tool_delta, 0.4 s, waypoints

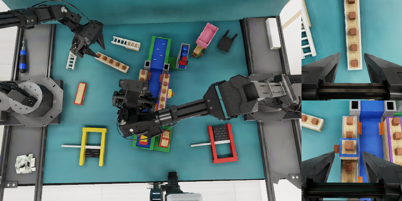R -46 706 188, 12 67 73, 99 0 -17, 47. L -216 735 364, 40 89 -23, -49 0 -87, 40. Camera 800, 0 98 21, 100 0 0

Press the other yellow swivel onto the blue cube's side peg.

R499500455500501500502 L500500500500500500502
